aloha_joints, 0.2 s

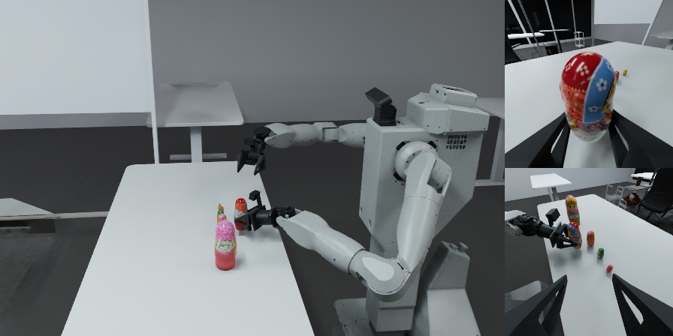R joints -54 -68 51 109 -64 -34 34, 601 -184 185, 39 79 -48, 90 -44 -1, 73. L joints 37 45 -52 -113 60 24 -19, 640 30 71, 78 -56 -26, -58 -81 -1, 51. Torso joints -520. Base. Camera 736 1764 911, -8 -94 -34, -100 8 0
[0.651, 0.779, -0.914, -1.967, 1.050, 0.412, -0.325, 0.57, -0.950, -1.187, 0.886, 1.898, -1.112, -0.597, 0.598, 0.81, -0.520, 0.000, 0.000, 0.000]

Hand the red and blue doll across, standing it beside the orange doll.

[0.615, 0.788, -0.870, -1.968, 1.060, 0.403, -0.402, 0.12, -0.950, -1.213, 0.877, 1.906, -1.122, -0.593, 0.612, 0.82, -0.520, 0.000, 0.000, 0.001]
